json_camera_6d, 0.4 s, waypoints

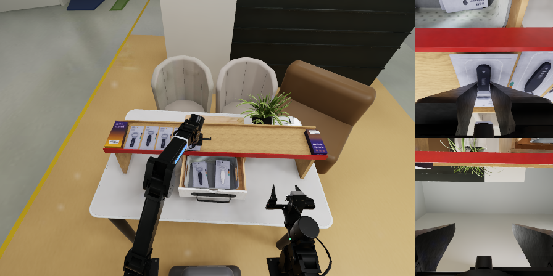R 298 192 816, 0 -75 66, -100 -1 -1, 84. L -70 17 1078, -2 15 99, -100 -4 -1, 17. Camera 1095, 3 -63 -77
{"right": {"position": [0.298, 0.192, 0.816], "rotation": [-0.014, 0.657, 0.753, -1.000, -0.011, -0.009], "gripper": 0.084}, "left": {"position": [-0.070, 0.017, 1.078], "rotation": [-0.036, 0.987, -0.154, -0.999, -0.039, -0.011], "gripper": 0.017}}

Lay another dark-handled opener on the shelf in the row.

{"right": {"position": [0.298, 0.192, 0.816], "rotation": [-0.014, 0.658, 0.753, -1.000, -0.011, -0.008], "gripper": 0.084}, "left": {"position": [-0.069, 0.024, 1.083], "rotation": [-0.034, 0.989, -0.145, -0.999, -0.036, -0.014], "gripper": 0.000}}
